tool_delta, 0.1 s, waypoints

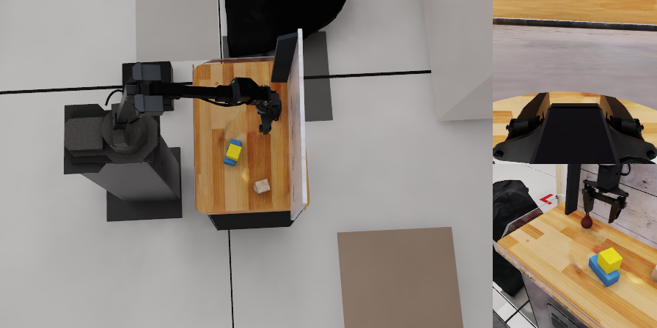R 35 1408 395, -5 100 -3, 5 -3 -100, 56. Camera 1489, -1 98 19, 100 1 0

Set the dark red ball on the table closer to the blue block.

R513473500501501499500
